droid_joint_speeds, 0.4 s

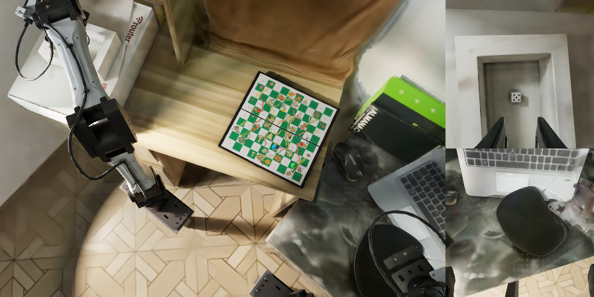R joints -32 67 88 -83 -7 -12, 210 -341 357, 46 -15 -87, -32 -95 0, 98. L joints 61 104 107 -66 -13 -44, 180 626 297, 3 49 -87, 95 26 17, 24. Camera 4 -3 1170, 20 16 -97, 62 -79 0

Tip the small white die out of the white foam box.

[0.00, 0.00, 0.00, 0.00, 0.00, 0.00, 0.00, -0.08, -0.32, -0.61, 0.41, -0.67, 0.07, 0.76]
